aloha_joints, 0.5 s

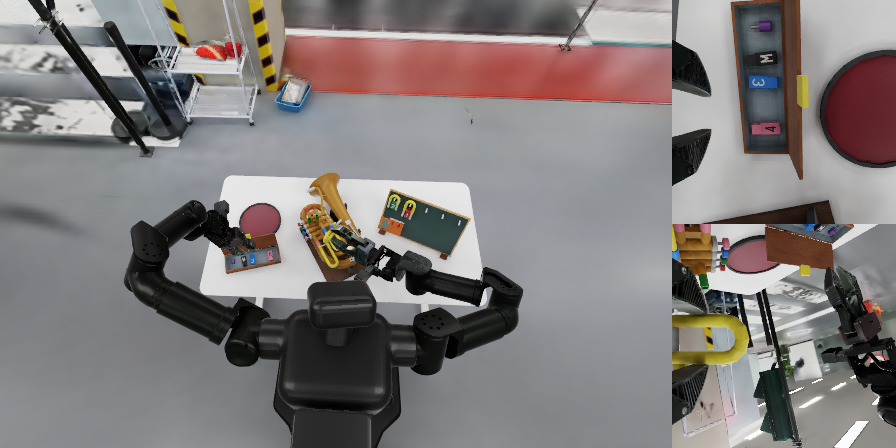R joints -58 -64 89 -134 18 13 -8, 409 39 290, 52 85 -10, 25 -4 97, 45. L joints 34 121 8 -95 155 49 19, 378 366 159, 5 -24 -97, 24 -94 25, 33. Camera -147 -10 1415, 47 3 -88, 5 -100 -1
[0.594, 2.112, 0.140, -1.666, 2.710, 0.851, 0.327, 0.34, -1.015, -1.116, 1.550, -2.343, 0.307, 0.231, -0.146, 0.47]

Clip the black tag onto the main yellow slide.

[0.687, 2.201, 0.129, -1.654, 2.731, 0.746, 0.434, 0.27, -1.015, -1.116, 1.550, -2.343, 0.307, 0.231, -0.146, 0.34]
